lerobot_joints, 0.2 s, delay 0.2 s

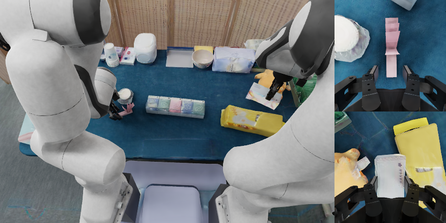R joints -4 2 -12 -145 2 147 55, 444 -378 133, 1 1 -100, -88 47 0, 47. L joints -16 10 24 -159 -81 157 100, 337 301 21, 17 -29 -94, -86 -51 1, 45. Camera -200 -14 854, 57 8 -82, 12 -99 -1
{"right_j1.pos": -4.1, "right_j2.pos": 1.7, "right_j3.pos": -12.3, "right_j4.pos": -144.7, "right_j5.pos": 2.3, "right_j6.pos": 146.6, "right_j7.pos": 54.9, "right_grip.pos": 55, "left_j1.pos": -16.4, "left_j2.pos": 9.8, "left_j3.pos": 23.8, "left_j4.pos": -159.3, "left_j5.pos": -80.7, "left_j6.pos": 157.5, "left_j7.pos": 99.8, "left_grip.pos": 53}

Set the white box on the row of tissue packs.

{"right_j1.pos": 0.4, "right_j2.pos": -3.5, "right_j3.pos": -7.5, "right_j4.pos": -149.7, "right_j5.pos": -0.6, "right_j6.pos": 146.2, "right_j7.pos": 61.3, "right_grip.pos": 8, "left_j1.pos": -16.5, "left_j2.pos": 8.8, "left_j3.pos": 23.9, "left_j4.pos": -159.9, "left_j5.pos": -80.7, "left_j6.pos": 157.7, "left_j7.pos": 99.8, "left_grip.pos": 53}
